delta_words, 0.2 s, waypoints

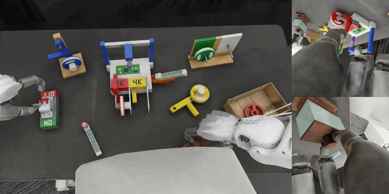R 150 739 137, -28 94 -20, 58 0 -81, 17, tips -37 -81 197, -35 -105 194, -16 -72 106, 1 -77 95, 21 -84 84. L -291 611 242, 37 91 19, 14 -26 96, 34, tips -46 74 198, -44 117 198, -17 71 106, 1 78 96, 18 81 87. Camera 840, 0 93 37, 100 0 0

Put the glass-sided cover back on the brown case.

R left 1 down 3 tipaway 0 close 17t500500500l500500500 L right 0 tipaway 0 open 1t500500500i500499500r500500500
